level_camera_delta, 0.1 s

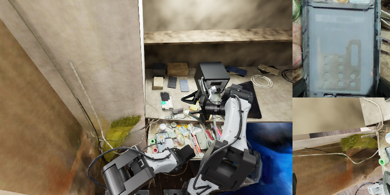R 180 546 393, -76 49 43, 45 87 -19, 98. L 93 816 261, -5 88 47, 99 -3 16, 77. Camera 802, -2 77 64, 100 2 0

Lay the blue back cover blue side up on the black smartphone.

R500500500500500500500 L502500500500500499491
